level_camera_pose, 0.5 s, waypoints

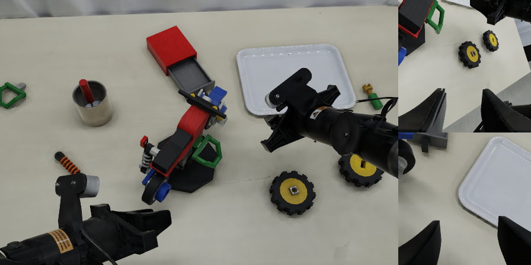R 180 613 377, -27 75 61, 76 -22 61, 51. L -46 539 147, 72 53 45, 67 -69 -25, 35. Camera 737, 3 88 47, 100 -4 0
R545653344473575561576478561051 L489635287572553545567431475035

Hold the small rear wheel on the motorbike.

R565651353489567574584467543044 L486633285574544551566440456036
